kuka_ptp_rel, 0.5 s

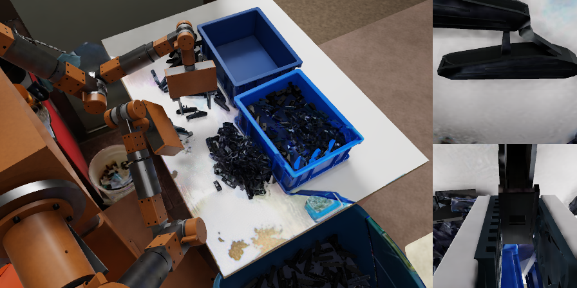R joints 131 -110 -146 -86 -9 105 -111, 394 59 84, 60 -2 -80, 19 97 12, 13. L joints -121 -105 112 -78 -15 111 -98, 507 142 39, -11 -23 -97, 91 -41 0, 88. Camera 113 -465 988, 32 40 -86, 78 -63 0

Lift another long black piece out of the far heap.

R: PTP_REL {A1 -0.12, A2 1.25, A3 -0.26, A4 1.38, A5 4.96, A6 0.14, A7 -6.90}
R: GRIP(6.6)
L: PTP_REL {A1 0.75, A2 -0.06, A3 0.45, A4 1.24, A5 0.40, A6 -1.85, A7 0.24}
